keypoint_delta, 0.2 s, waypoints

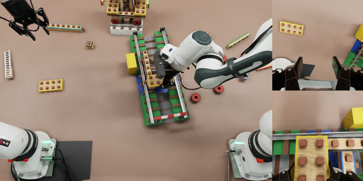R 112 927 402, -34 94 -6, -15 1 99, 64. L -403 696 509, 23 94 -23, 93 -14 35, 61. Camera 1035, -1 94 35, 100 1 0

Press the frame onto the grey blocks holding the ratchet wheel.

R504509496500503538513503458 L500500500504499501496501498
